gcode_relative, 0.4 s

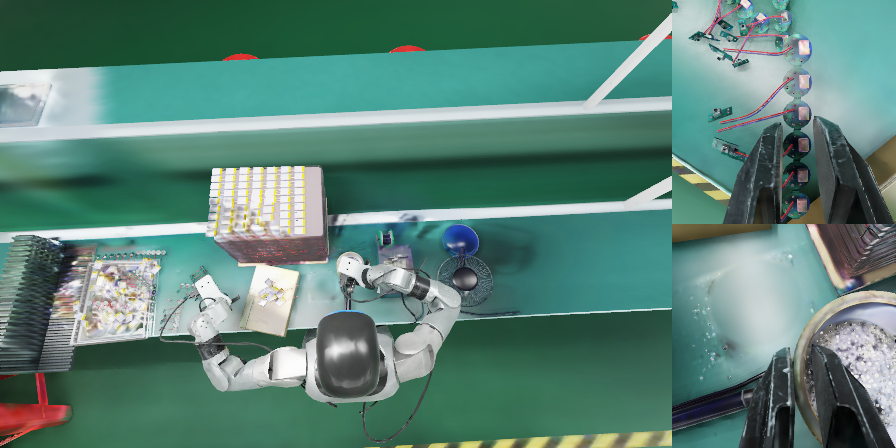R 248 -2 80, 22 61 -76, 93 -36 -3, 10. L 197 385 68, 35 27 -90, 56 -83 -2, 14. Camera 17 19 1101, 37 0 -93, -4 -100 -2

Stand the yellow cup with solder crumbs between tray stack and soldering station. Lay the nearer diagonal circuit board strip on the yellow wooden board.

T1 G91 G1 X23.9 Y-1.8 Z-0.4 A0.0 B0.0 C-1.7 S0.0
T2 G91 G1 X-4.7 Y-12.9 Z0.0 A-0.5 B-0.2 C-6.6 S9.5
